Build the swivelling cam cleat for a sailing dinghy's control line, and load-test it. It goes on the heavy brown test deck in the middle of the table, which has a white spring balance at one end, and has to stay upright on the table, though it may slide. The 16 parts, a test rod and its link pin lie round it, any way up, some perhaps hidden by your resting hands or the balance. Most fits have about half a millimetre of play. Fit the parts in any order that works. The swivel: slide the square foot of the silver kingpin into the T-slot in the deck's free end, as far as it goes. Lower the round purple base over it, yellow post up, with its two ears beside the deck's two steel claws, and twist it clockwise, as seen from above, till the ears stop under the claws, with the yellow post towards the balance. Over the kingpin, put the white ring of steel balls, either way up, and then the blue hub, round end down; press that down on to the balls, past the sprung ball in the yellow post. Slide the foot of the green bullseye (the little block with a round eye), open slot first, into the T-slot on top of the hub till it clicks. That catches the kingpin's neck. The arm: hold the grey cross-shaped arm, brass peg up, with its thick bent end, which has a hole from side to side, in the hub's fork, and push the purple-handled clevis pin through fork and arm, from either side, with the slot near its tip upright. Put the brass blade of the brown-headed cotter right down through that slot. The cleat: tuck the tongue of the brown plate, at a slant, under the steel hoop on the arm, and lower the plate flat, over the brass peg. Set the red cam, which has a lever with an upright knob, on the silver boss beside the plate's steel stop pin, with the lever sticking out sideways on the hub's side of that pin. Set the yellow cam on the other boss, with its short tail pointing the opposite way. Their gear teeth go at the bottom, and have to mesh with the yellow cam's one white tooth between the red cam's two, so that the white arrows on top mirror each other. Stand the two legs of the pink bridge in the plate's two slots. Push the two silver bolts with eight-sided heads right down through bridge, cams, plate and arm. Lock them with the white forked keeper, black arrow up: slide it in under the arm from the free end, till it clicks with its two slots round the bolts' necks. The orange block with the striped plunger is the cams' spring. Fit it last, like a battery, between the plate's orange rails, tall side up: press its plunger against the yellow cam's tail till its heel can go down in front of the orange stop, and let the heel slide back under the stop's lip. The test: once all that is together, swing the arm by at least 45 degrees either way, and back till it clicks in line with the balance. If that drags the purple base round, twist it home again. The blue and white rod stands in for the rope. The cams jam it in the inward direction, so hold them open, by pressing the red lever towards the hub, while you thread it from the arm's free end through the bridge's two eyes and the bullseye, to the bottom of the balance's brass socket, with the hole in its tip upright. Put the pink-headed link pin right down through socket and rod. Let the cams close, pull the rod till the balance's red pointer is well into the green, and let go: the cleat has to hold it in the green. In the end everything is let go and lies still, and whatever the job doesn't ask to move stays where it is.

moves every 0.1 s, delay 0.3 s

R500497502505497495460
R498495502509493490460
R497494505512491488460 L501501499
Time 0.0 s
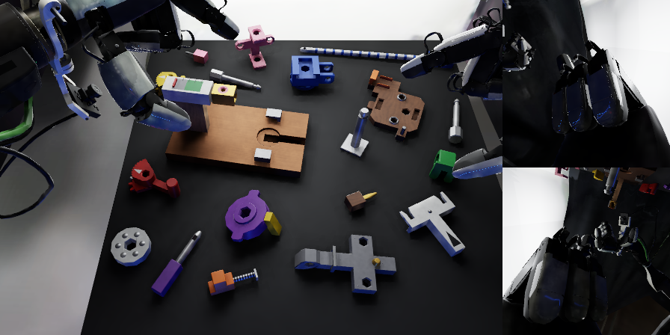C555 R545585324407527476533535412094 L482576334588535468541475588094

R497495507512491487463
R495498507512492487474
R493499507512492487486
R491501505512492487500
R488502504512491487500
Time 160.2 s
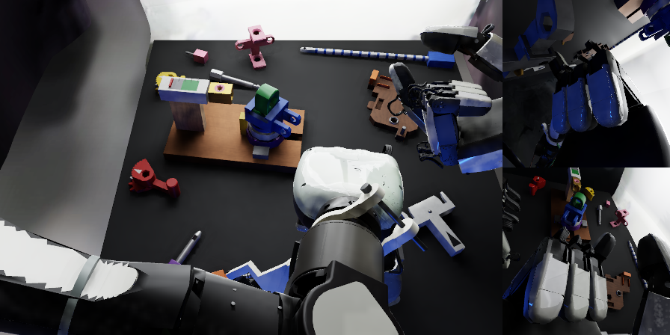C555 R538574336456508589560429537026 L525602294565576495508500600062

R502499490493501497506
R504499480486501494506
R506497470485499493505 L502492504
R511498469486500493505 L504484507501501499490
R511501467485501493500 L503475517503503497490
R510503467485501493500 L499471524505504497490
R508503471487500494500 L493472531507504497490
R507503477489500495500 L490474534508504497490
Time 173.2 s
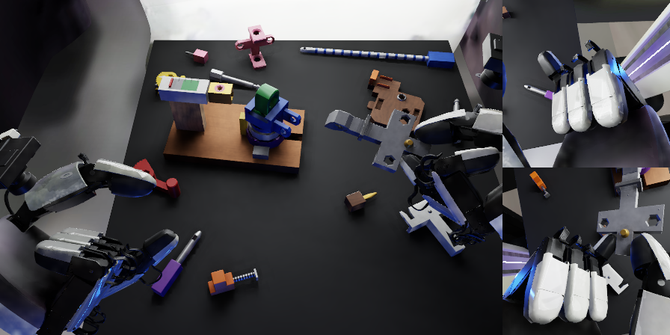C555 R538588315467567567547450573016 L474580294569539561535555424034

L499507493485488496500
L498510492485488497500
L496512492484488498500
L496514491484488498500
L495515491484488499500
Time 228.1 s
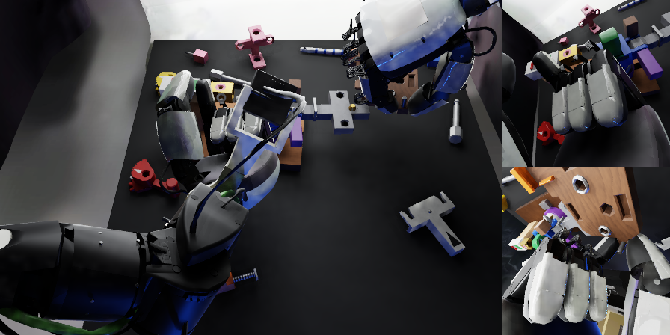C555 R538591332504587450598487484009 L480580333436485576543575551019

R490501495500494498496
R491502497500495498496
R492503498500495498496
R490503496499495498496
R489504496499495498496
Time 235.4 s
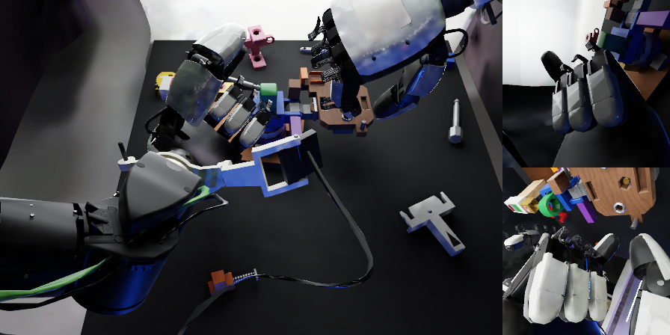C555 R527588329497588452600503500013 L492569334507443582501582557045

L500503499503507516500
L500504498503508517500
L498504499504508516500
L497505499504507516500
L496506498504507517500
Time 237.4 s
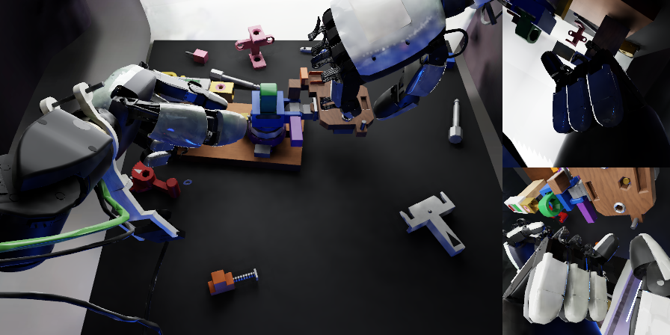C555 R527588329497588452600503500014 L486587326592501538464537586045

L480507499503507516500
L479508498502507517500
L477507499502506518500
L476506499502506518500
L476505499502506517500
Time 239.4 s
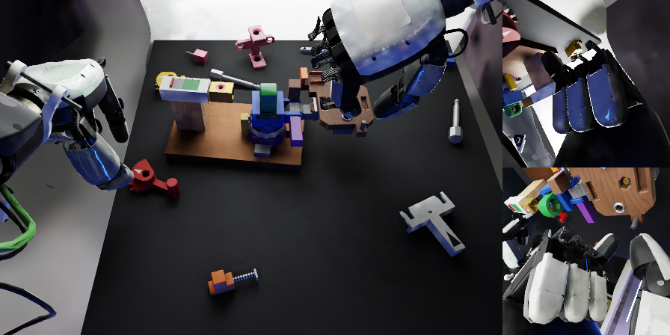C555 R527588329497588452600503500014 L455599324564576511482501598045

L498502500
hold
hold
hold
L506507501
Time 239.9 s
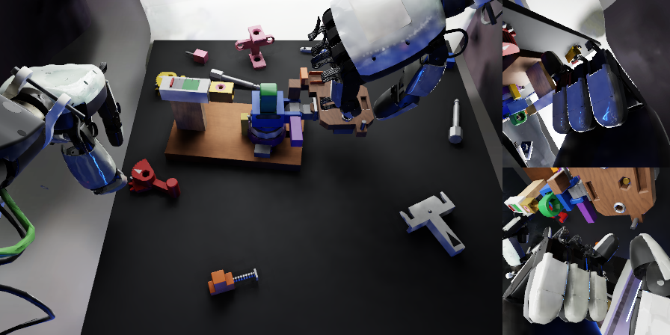C555 R527588329497588452600503500014 L453601324560579510484500599045

L510513501
L513516501
L512514500
L510511501
L507509501
L506508501
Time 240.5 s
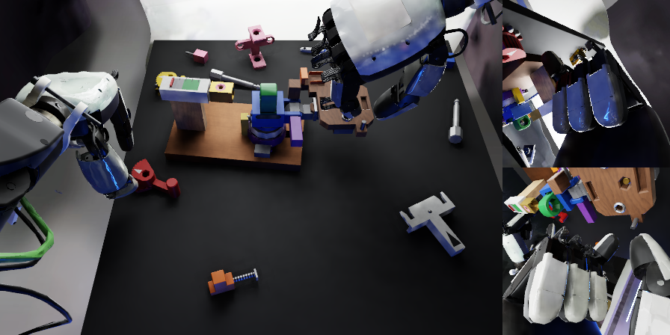C555 R527588329497588452600503500014 L457605325560579510484500599045

L506507500
L506506500
L505507500
L504505500
L502503500500499500460
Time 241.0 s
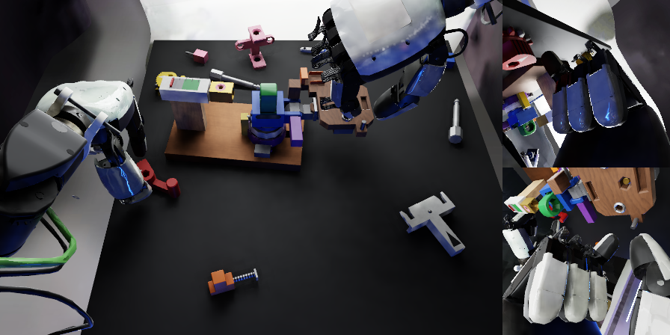C555 R527588329497588452600503500014 L459608325560579510484500599045

L501501500501499500460
L500501500501500500464
L500501500500500500471
L500501499499500500471
L500500500500500500471
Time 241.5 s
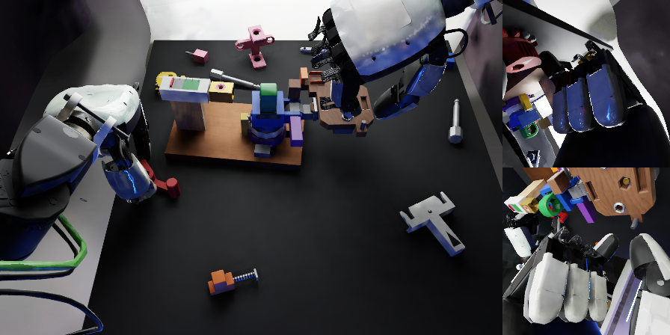C555 R527588329497588452600503500014 L460609325560579510483500599032

hold
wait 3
L501495499
L502490498
L502478499
L501468501
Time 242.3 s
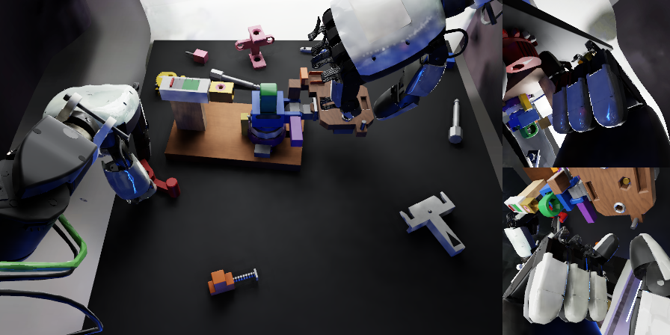C555 R527588329497588452600503500014 L460609325560579511484499599032

L500475503
L499487503
L499496501
L500498500
L500498500
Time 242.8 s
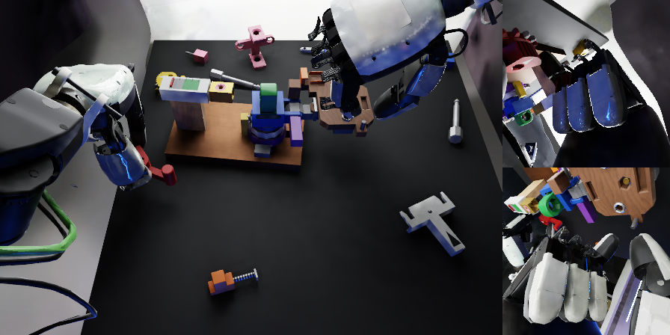C555 R527588329497588452600503500014 L460602325559580510484499599032

L500498500
hold
hold
hold
hold
hold
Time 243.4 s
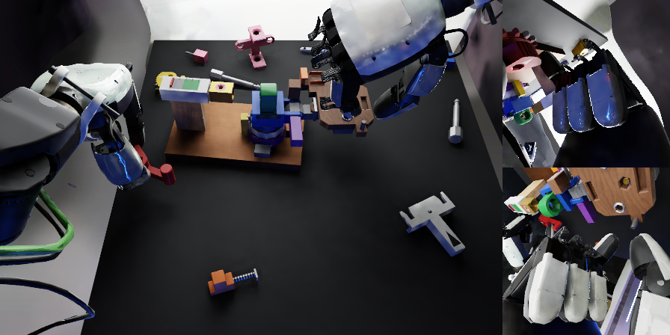C555 R527588329497588452600503500014 L460601325559580510483499599032

R505498499503499500500 L500485502500499500490
R511495498506498501500 L499471504500498501490
R521496495509497501500 L503460506501500499490
R528498493510497501500 L506459506502502497490
R527500494508498501500 L507467505502502496490
R531502492508498500500 L514476511503505496490
R533503491510497501500 L522481517505509495490
R530503490508498501500 L523485516504509495490
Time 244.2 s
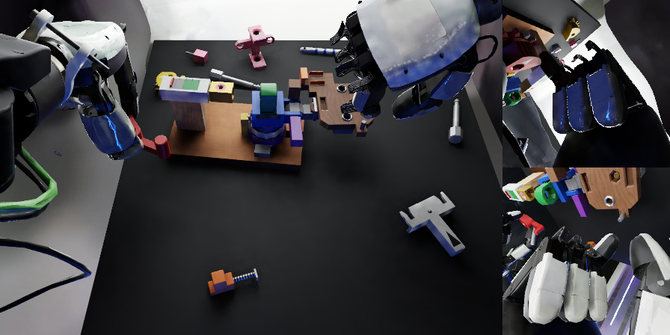C555 R533587327498593463600505507014 L461588327559580510485499599032

R530506491507499500500 L526489517504510496490
R528509492509497500500 L531491518505512496490
R524509492508497500500 L531493516505512497490
R516506494503500500500 L533495514504513497490
R508502497 L536496514504514497490
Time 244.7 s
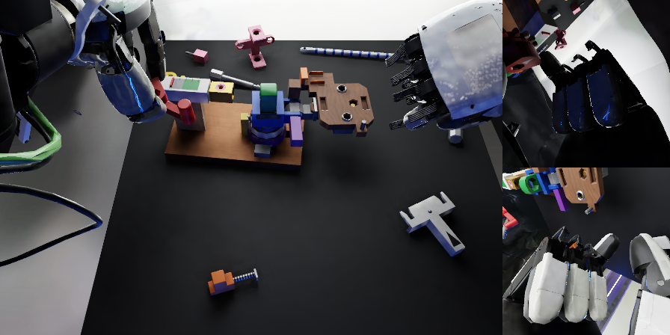C555 R546589324498598481599505515014 L472579334566575506501492600032

L531497512503512498490
L533498510502513499490
L537497509503515499490
L531497507502513499490
L533499505502514500490
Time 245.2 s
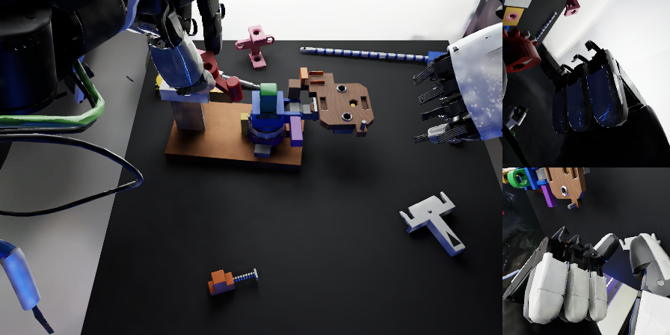C555 R550590322498599484599505516014 L486577339569572496520486597032

L537500505501516500490
L529500504501512500490
L532501500500513500490
L535502499501517502490
L538504498500519504490
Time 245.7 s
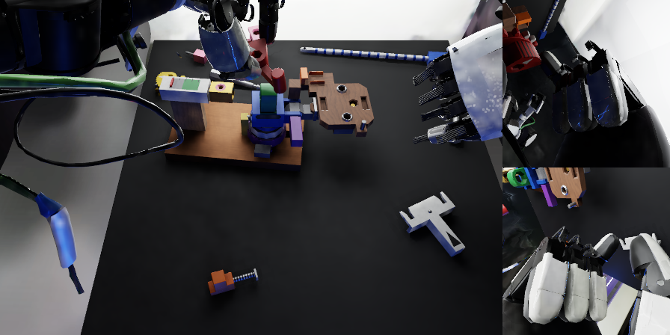C555 R550590322498599484599505516014 L501576342567572483542483589032

L541505495499520504490
L538508493497519506490
L535509492497518508490
L529513493498517509490
L524514492497514508490
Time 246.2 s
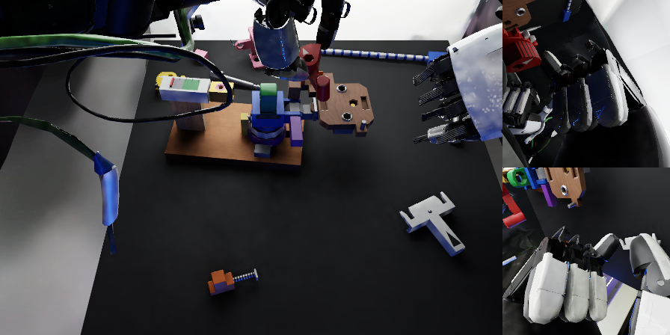C555 R550590322498599484599505516014 L515578340555575464566487574032

L518512493497510506490
L512511496499506504490
L508510498499503502490
L504511498499502501490
L503511497499502501490
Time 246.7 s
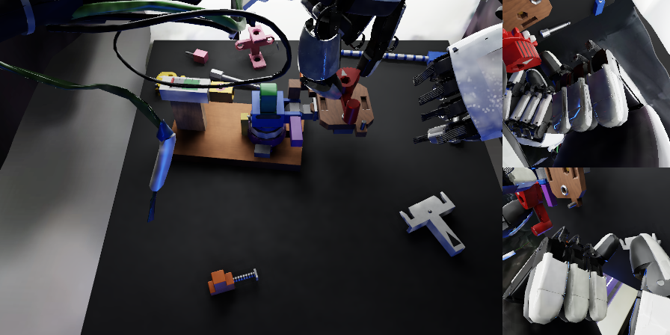C555 R550590322498599484599505516014 L524583337538579452580498560032

L503511496498502502490
L503510497499502502490
L504509498
L503508498499501501490
L502506498
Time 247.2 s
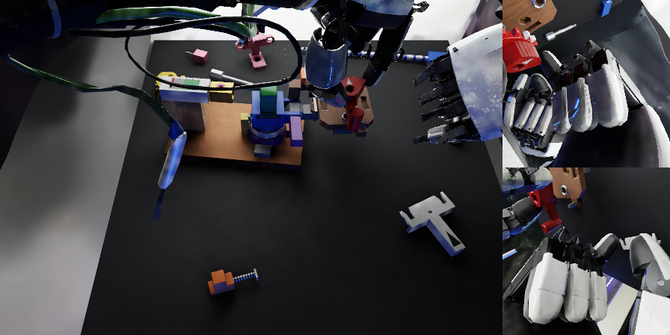C555 R550590322498599484599505516014 L525586337535580451582500557032

L501503499
L501502499
L501502499
L501502499
L500502499
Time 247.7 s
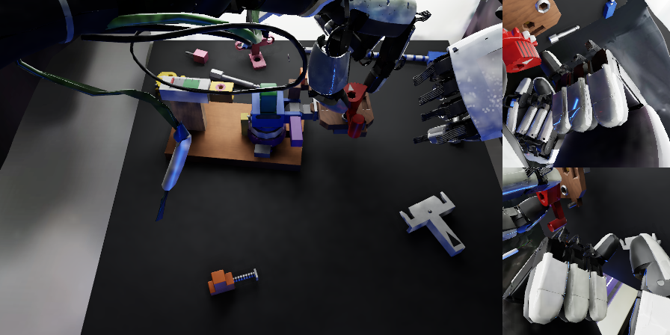C555 R550590322498599484599505516014 L526588336534580450582501557032

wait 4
L500503500
L500506500
L500508500499500500490
L500505500
L500504500
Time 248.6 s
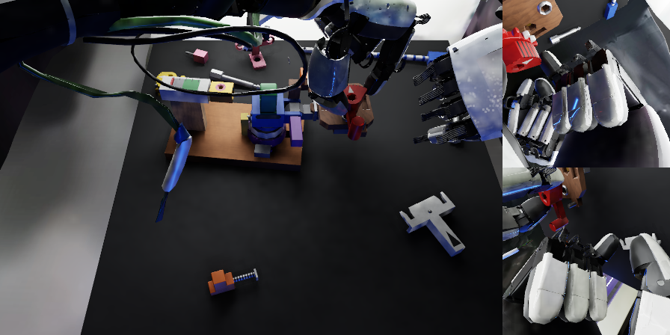C555 R550590322498599484599505516014 L526589336533580450583501556032

L501504500
L501503500
hold
hold
hold
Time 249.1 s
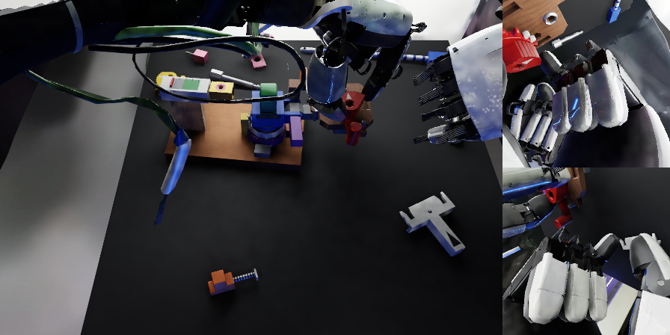C555 R550590322498599484599505516014 L526592336533579449582501557032

L500501500
L501503499500501501490
L500503499
hold
hold
hold
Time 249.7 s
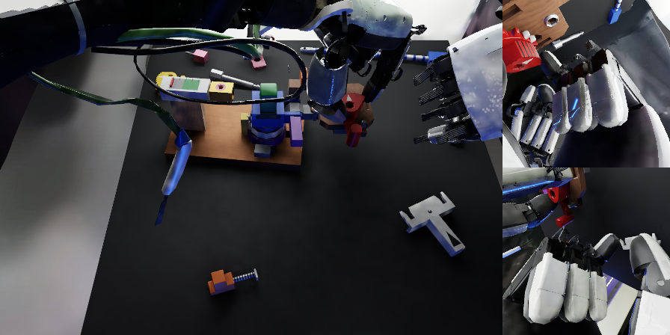C555 R550590322498599484599505516014 L526592336533579449583502556032

L500501499500500500516
L500501499500500500516
L500501499500500500513
L500500500500500500508
L500499501500500500506
L501499501500500500505
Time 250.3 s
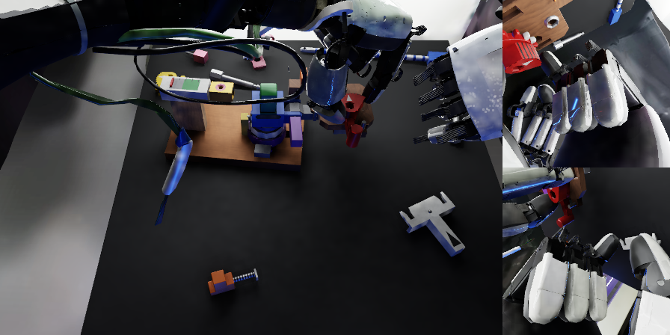C555 R550590322498599484599505516014 L526593336533579449583502556036

L501499500500500500505
hold
L499495503
L498492505
L494482512
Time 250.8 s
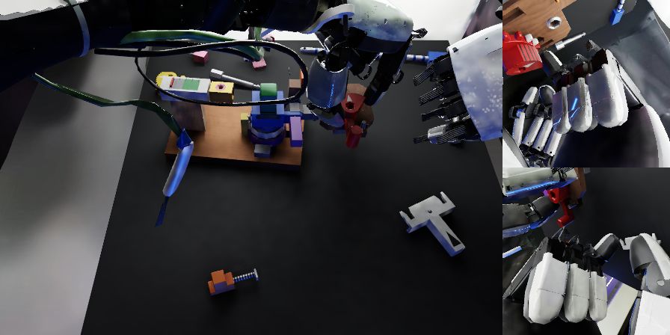C555 R550590322498599484599505516014 L526593336532580449583502556038

L490474518
L492480515
L496490508
L499498501
hold
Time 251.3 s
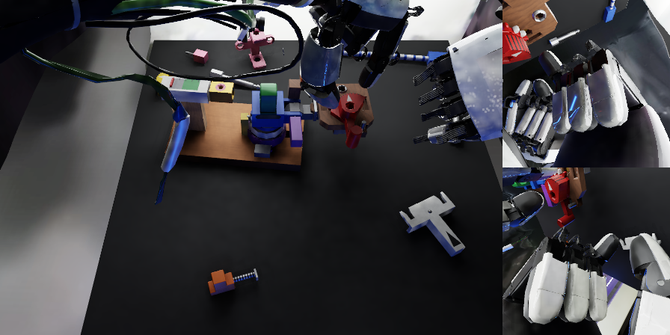C555 R550590322498599484599505516014 L524587340532579448583503556038

hold
hold
L495491505500498501511
L490482510500497502511
L481482519502493504509
L473487527503488505507
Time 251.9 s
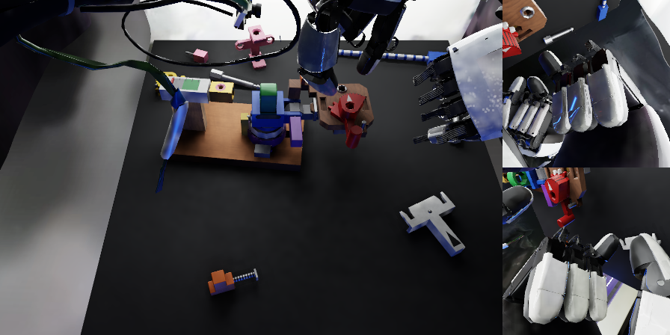C555 R550590322498599484599505516014 L523585341532579448582504557040

L478495521503491504506
L477501520503490504505
L474507520503488504500
L476507520504489504500
L473507521504489504500
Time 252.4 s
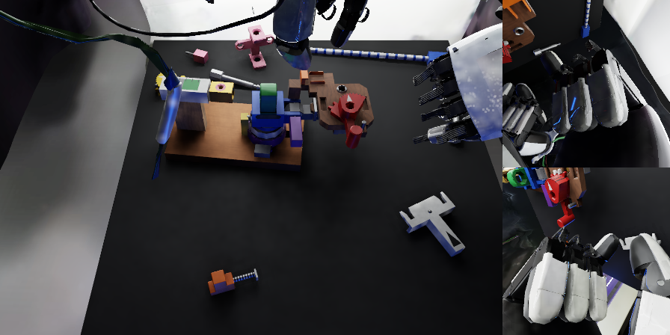C555 R550590322498599484599505516014 L515580348533582454575507566045

L470507523505488505500
L473506521505489504500
L471505523506489503500
L470504524507488503500
L470504523507489503500
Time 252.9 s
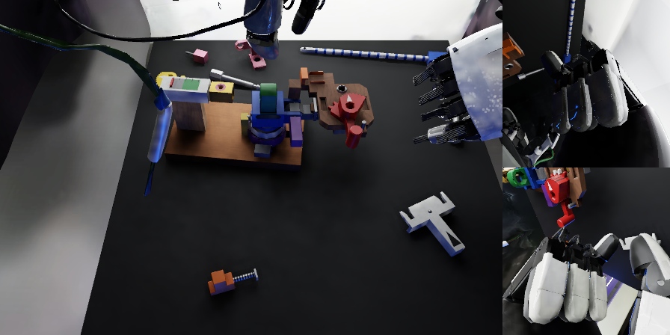C555 R550590322498599484599505516014 L504583357535587465561507579045

L469501523509491503500
L469500524510491502500
L470499523510492502500
L469497523511493502500
L468496524512495502500
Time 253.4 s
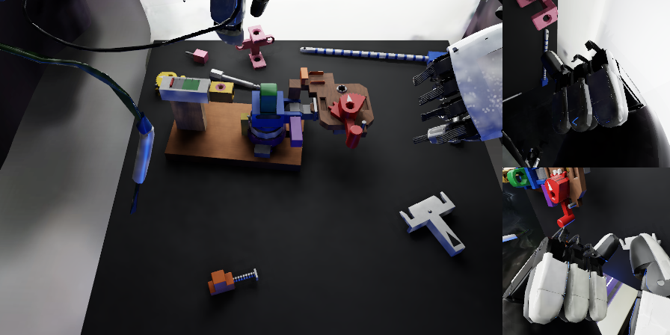C555 R550590322498599484599505516014 L491584369537591483544498590045

L476497517509497502500
L478497513508499501500
L478497513510501501500
L479499510509504501500
L477503505506507502500
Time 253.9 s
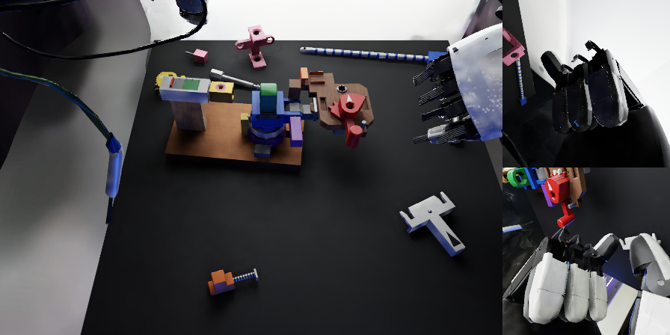C555 R550590322498599484599505516014 L480583378536593501538485591045

L476508499502510506500
L476513494500513508500
L473522485496514510500
L471527480493513511500
L475520485494508509500
